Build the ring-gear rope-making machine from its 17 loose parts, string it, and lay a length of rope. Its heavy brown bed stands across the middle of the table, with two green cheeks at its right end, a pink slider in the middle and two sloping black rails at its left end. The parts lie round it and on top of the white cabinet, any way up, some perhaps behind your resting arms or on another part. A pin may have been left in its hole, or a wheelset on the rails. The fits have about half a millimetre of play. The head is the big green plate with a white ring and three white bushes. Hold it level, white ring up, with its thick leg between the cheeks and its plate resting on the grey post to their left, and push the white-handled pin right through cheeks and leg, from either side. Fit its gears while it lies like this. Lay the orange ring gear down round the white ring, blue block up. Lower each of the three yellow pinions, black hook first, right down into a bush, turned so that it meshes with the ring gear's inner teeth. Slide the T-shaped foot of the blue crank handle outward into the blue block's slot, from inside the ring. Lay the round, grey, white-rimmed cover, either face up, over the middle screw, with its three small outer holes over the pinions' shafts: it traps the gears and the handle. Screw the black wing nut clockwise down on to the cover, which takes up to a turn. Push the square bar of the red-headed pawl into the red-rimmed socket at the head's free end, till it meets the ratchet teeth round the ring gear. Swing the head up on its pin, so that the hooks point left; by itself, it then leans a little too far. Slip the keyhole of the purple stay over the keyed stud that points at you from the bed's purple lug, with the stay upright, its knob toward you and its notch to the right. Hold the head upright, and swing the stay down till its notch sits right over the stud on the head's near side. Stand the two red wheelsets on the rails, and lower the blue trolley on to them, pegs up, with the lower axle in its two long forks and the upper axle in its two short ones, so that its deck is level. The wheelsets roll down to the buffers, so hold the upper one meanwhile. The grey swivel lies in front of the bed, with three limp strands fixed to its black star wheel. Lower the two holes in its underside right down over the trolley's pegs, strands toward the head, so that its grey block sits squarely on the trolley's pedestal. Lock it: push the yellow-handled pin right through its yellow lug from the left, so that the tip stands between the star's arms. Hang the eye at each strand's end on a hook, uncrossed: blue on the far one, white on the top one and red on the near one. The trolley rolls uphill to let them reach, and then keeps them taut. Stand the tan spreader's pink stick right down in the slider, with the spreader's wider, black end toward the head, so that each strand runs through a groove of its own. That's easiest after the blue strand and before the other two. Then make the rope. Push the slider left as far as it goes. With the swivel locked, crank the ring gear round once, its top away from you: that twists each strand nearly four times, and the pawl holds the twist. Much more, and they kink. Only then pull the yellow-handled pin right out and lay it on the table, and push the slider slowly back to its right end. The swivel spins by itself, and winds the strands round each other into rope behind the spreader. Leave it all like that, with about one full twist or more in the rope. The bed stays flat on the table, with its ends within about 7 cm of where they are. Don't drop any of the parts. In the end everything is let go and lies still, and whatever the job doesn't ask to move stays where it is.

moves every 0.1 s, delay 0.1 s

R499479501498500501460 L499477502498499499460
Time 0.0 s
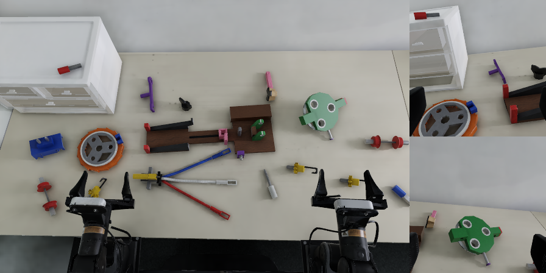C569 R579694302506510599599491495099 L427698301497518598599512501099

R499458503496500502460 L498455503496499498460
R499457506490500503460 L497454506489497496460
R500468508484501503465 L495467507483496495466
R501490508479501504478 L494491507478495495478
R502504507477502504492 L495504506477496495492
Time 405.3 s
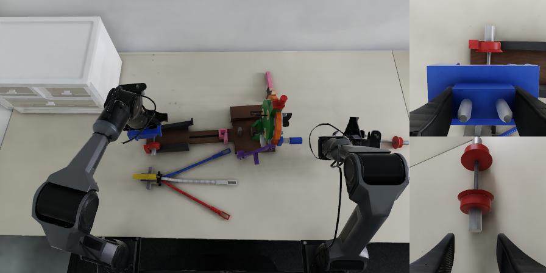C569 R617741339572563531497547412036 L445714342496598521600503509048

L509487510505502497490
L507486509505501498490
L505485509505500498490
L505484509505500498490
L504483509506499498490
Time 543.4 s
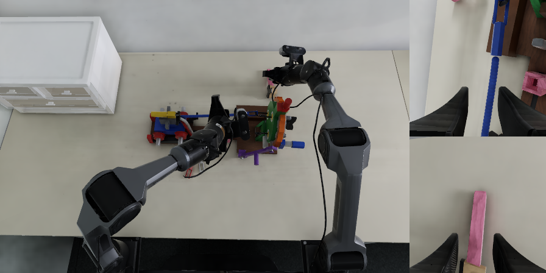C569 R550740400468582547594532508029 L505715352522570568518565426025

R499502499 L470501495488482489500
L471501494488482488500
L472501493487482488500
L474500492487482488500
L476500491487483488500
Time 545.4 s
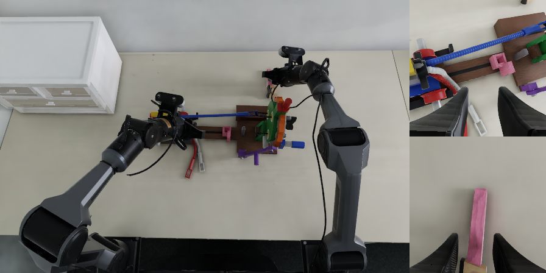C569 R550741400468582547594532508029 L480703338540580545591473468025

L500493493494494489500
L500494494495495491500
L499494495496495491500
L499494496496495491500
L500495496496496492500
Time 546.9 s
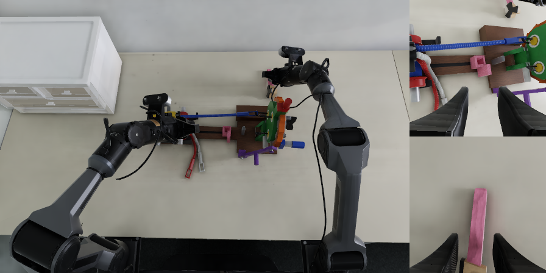C569 R550741400468582547594532508029 L480698335550575544586453482025

R499505502
R497510503
R496513504
R496513505500501501500
R497511506
R498509506
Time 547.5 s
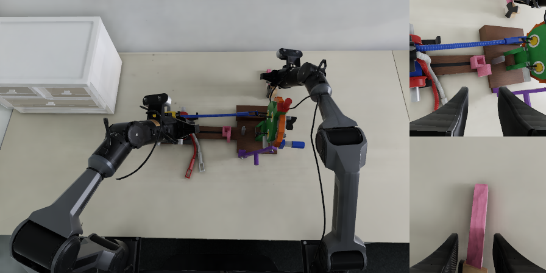C569 R549745400468583545594532508029 L480698335550575544586453482025

R498508507
R497508507
R497506506
R498504505
R498502505
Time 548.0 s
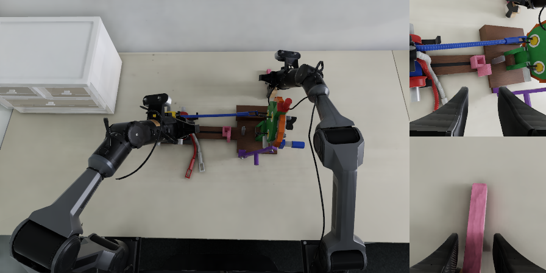C569 R548747400468583545594532508029 L480698335550575544586453482025

R499501505
R499501504
R499501503
R499500502
hold
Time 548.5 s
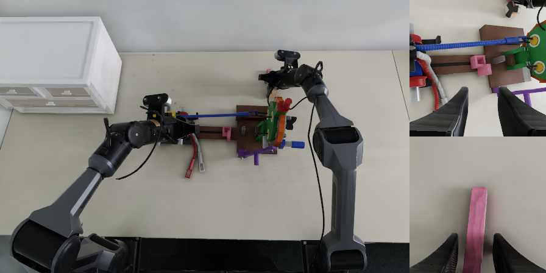C569 R548748401468583546594533507029 L480698335550575544586453482025

hold
R500500500500500500470
R500500500500500500470
R500500500500500500485
R501502499499500500487
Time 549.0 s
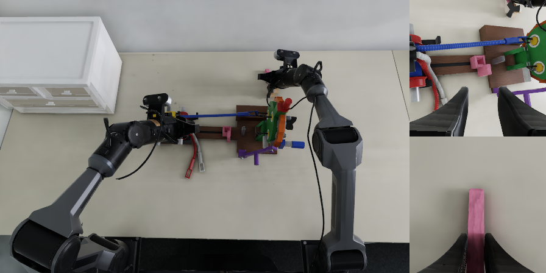C569 R547748402467582547594533508013 L480698335550575544586453482025

R501501499500500500487
R501501499500500500487
hold
hold
hold
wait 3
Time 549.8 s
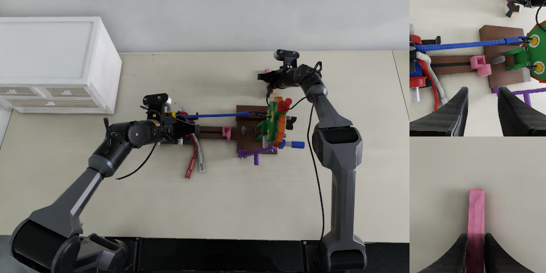C569 R547748402467582547594533508013 L480698335550575544586453482025

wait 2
R502487499
R503475499
R505454498502498497490
R507436500506496493490
R509423501512494488490
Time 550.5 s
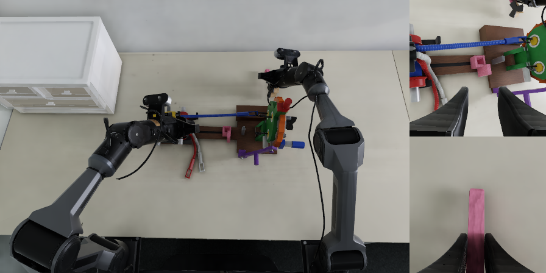C569 R547742400468583545594532508013 L480698335550575544586453482025

R509419501515493485490
R508421497516493483490
R506425493515493482490
R505428489515493482490
R506428487515494482490
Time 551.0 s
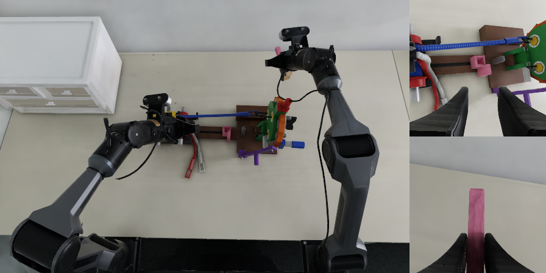C569 R552712400480579558597509522013 L480698335550575544586453482025

R508428485515494482490
R509427485516495482490
R508429481516495482490
R506432479515494481490
R503439477514493480490
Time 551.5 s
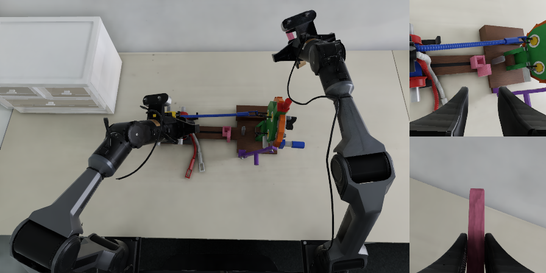C569 R555686394492569572594481529013 L480698335550575544586453482025

R501444477513492479490
R497455476511491478490
R495462476510491478490
R492472478508490478490
R489477479506489478490
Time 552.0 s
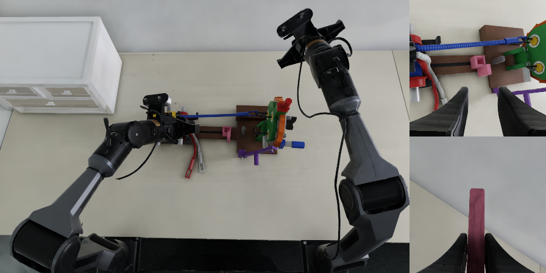C569 R555668384501560580580452535014 L480698335550575544586453482025

R486484482505488478490
R485490483504488478490
R483497484502488478490
R482501485501488479490
R481505486500487479490
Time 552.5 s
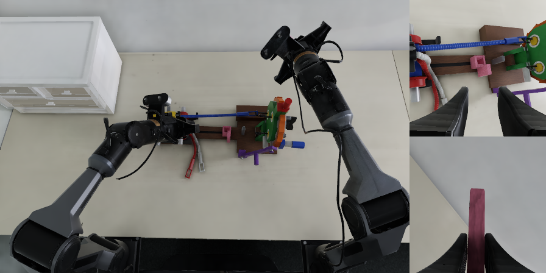C569 R549667377504557582555431546014 L480698335550575544586453482025

R481508486499487479490
R481512486498487480490
R480514486498487480490
R480516486498487480490
R479517486498487480490
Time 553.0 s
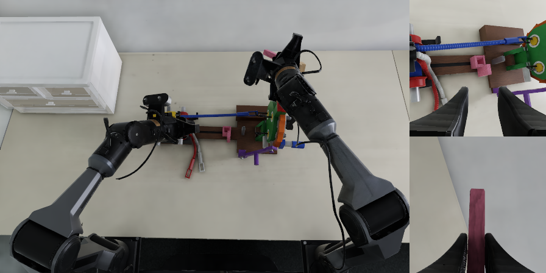C569 R540675371504561579524422558014 L480698335550575544586453482025

R480518487498487480490
R480520487497487480490
R481521487497486480490
R481524488496486480490
R482525488497486480490
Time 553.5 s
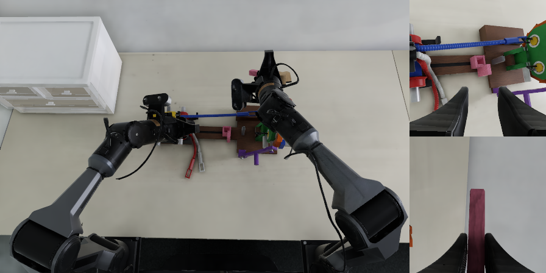C569 R532684365504564577491423564014 L480698335550575544586453482025

R483525488497486480490
R483523487498486480490
R484522488498486480490
R485521488499485480490
R486521488499485479490
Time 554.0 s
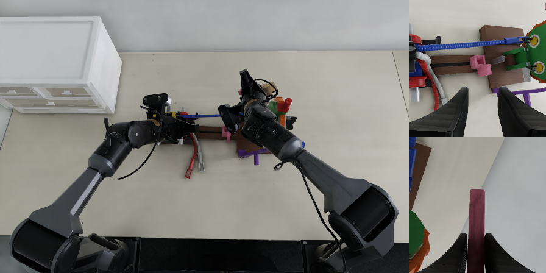C569 R525694359505566575459433562014 L480698335550575544586453482025

R486521489499485479490
R485520490499485480490
R486520490500485480490
R488518491501485481490
R492512495501489486490
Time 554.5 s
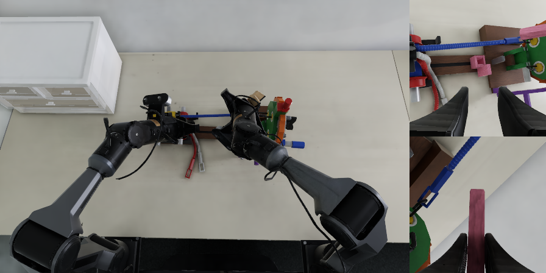C569 R519703353506567574431449552014 L480698335550575544586453482025

R492510497501490487490
R491509497501491488490
R491509497502490488490
R493507498502493491490
R494505500502494492490
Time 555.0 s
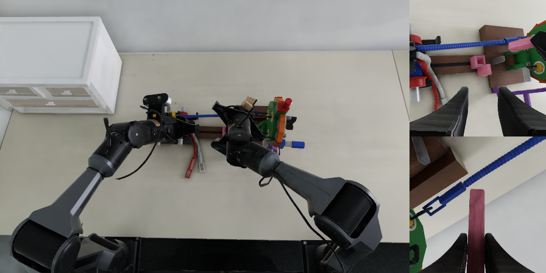C569 R516708351507566574418462542014 L480698335550575544586453482025

R493505500501493493490
R493506500501493492490
R493507500501492492490
R492507500502492492490
R493504500502494494490
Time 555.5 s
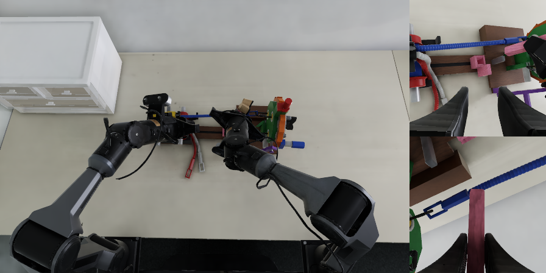C569 R515711350507566575411470535014 L480698335550575544586453482025

R494501501502496496490
R495499501501498498490
R496499502
R497499502
R497499502
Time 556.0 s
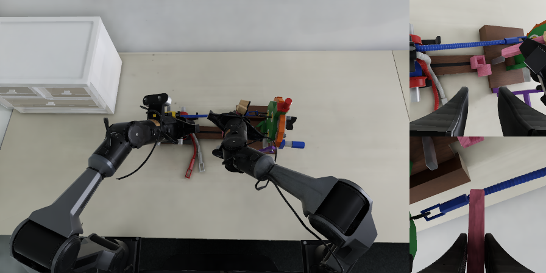C569 R514712350506565575409473531014 L480698335550575544586453482025

R497498502
R497497502
R498497502
R499497501
hold
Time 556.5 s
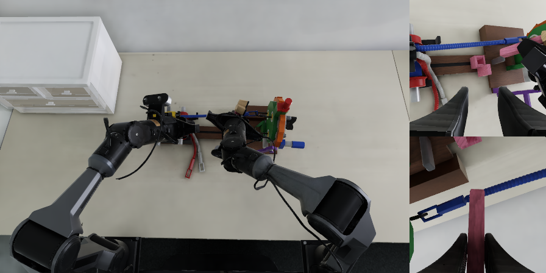C569 R513712350506565576409473530014 L480698335550575544586453482025

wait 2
R498506500501495494490
R494513500501489489490
R491518499501485484490
R489523497501483483490
R489526496500483484490
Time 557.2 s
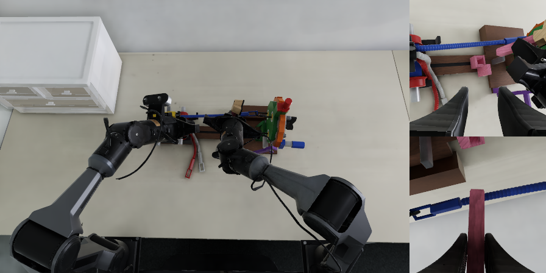C569 R511715351505563578403483520014 L480698335550575544586453482025

R490525496500485486490
R492522497499487488490
R496519498499492493490
R498517499499495496490
R500516500499498498490
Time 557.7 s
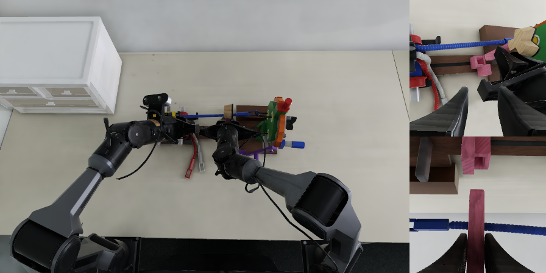C569 R508722351502561579400499503014 L480698335550575544586453482025

R501515500
R502514500
R502513500
R502512500
R502510499
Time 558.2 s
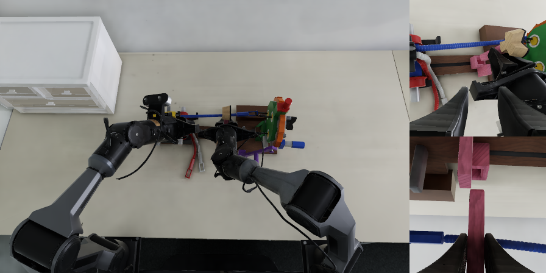C569 R507726352502561579400501502014 L480698335550575544586453482025

R503508498
R503506498
R503505498
R504505498
R504505498
R503504499
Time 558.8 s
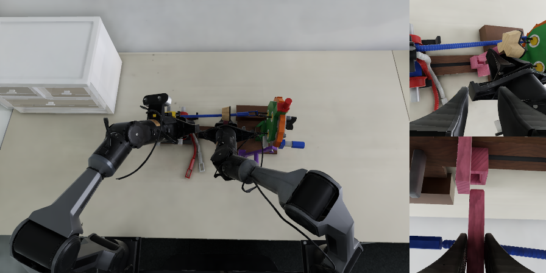C569 R507727351501561579400501501014 L480698335550575544586453482025

R503503500
R502501500
hold
hold
hold
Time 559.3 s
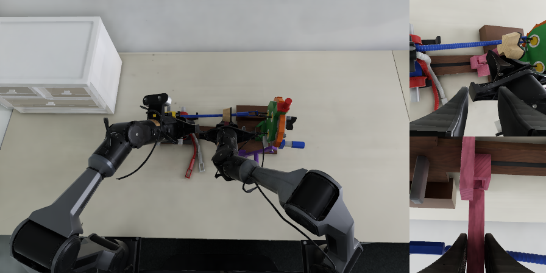C569 R507728351502562578400501502014 L480698335550575544586453482025

R501502500
R502504499501502500490
R502505499
R501506500
R501506500
R501506500
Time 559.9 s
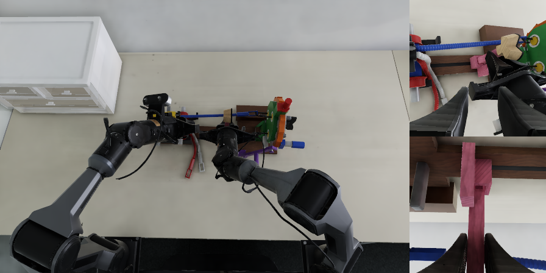C569 R508730351502562578400499503014 L480698335550575544586453482025

R501507499
R501507499
R500506500
R500505500
R500505500
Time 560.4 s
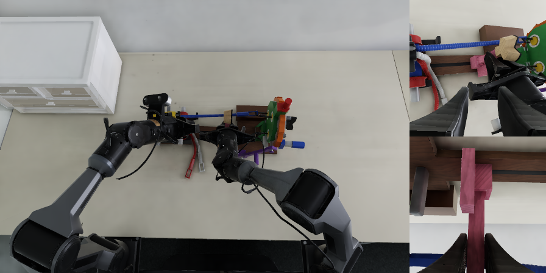C569 R508731351502561579400499503014 L480698335550575544586453482025

R500505500
R500505500
R500505500
R500505500
R501505500
R501504500
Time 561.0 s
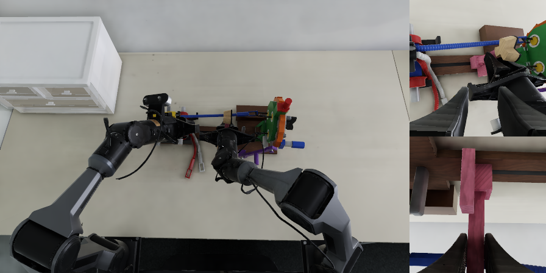C569 R508731351502561579400500503014 L480698335550575544586453482025

R501505500
R501505500
R501504500
R501504500
R501503500500500500490
R501502499501500501490
R500503499501501500490
R499503499500502499490
R499502500
R498501501498501499490
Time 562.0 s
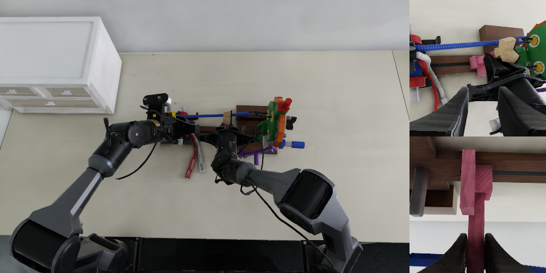C569 R507731351503560580400500504014 L480698335550575544586453482025

R499501502497500499490
R499501502497498500490
R501502502497498501490
R502500502498497503490
R502497501500499503490
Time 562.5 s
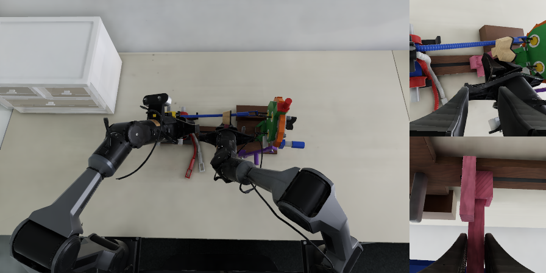C569 R507733351503562578400501502014 L480698335550575544586453482025

R502494499502500502490
R502493499502501502490
R501492499502502501490
R500491499
R500490500501501499490
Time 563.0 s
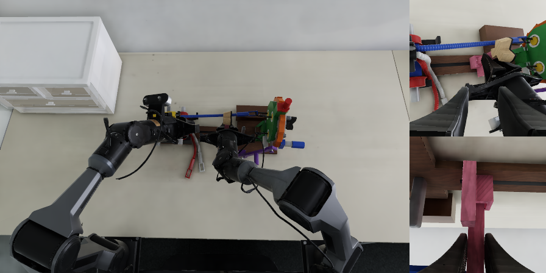C569 R508734351501562578400499502014 L480698335550575544586453482025

R501490500
R501490501
R501491500
R501490500
R500491500
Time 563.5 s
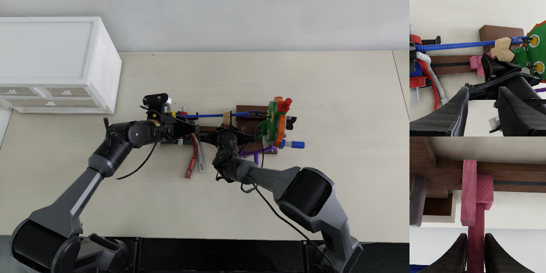C569 R507734351501562578400500502014 L480698335550575544586453482025

R501490500
R501491501
R500492501
R500492501
R500494501
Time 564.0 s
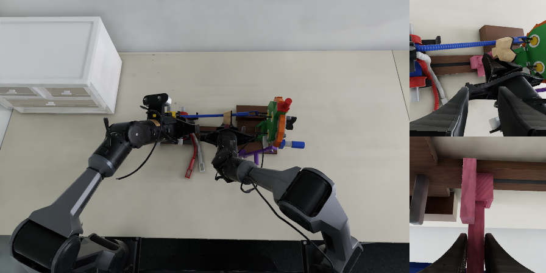C569 R508733351502562578400500503014 L480698335550575544586453482025

R500496501
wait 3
R499503500
R499504500
R499506500
R500508500
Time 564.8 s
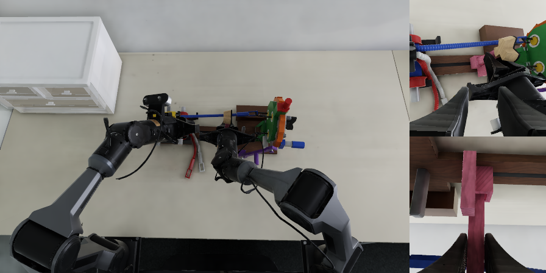C569 R508731351503561579400500503014 L480698335550575544586453482025

R499509500
R499511500
R499511500
R499510500
R500510501
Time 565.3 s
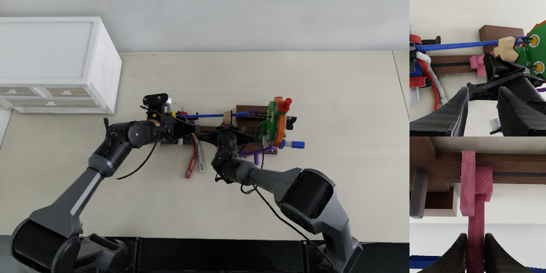C569 R508731351502561579400499504014 L480698335550575544586453482025

R500510501
R500511501
R500511500
R501509500
R501506500
R501503500
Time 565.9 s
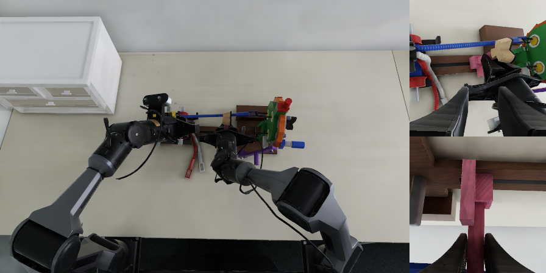C569 R507733351502561579400500503014 L480698335550575544586453482025

R501502500
hold
hold
hold
hold
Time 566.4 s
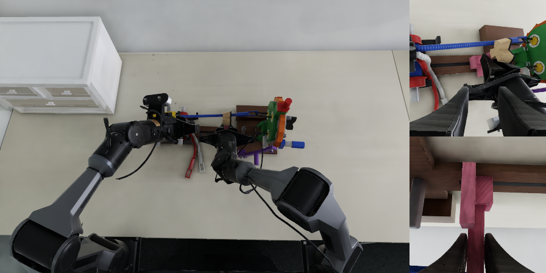C569 R507734351502561579400500503014 L480698335550575544586453482025

R501503500
R500506500500501501490
R500505500
R500503500
hold
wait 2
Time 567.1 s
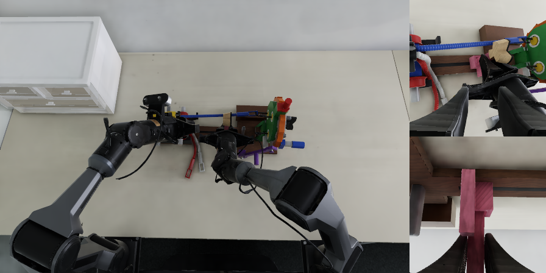C569 R507736351502562579400499503014 L480698335550575544586453482025

R500500500500500500516
R500500500500500500516
R500500500500500500513
hold
R499499499
R499499499
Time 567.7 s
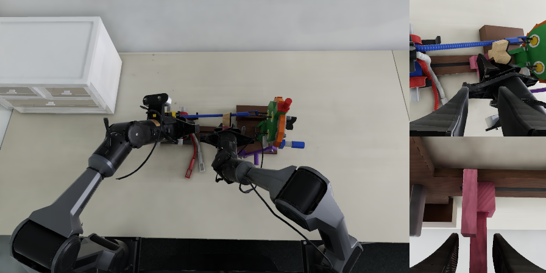C569 R508736351502561579400499504028 L480698335550575544586453482025

R499500499
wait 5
R499494488 L501503499503506504500
R498488478 L503506498505511509500
R497485466500497499500 L503507497506515511500
R497483460500495498500 L503507497507515512500
R498486461500494497500 L504506496506515511500
R498492461500492495500 L504506496506514510500
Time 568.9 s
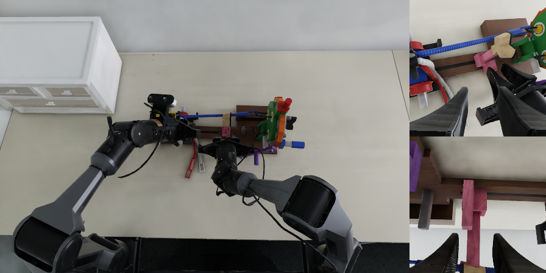C569 R506733340500562578400500499028 L480700335548577542587463468025

R498498459500489493500 L503506496506514510500
R499501459500488493500 L503507496506514510500
R501501459500487492500 L503507496506515511500
R502500459501485492500 L504507496506515511500
R502499464501486493500 L503506497505514510500
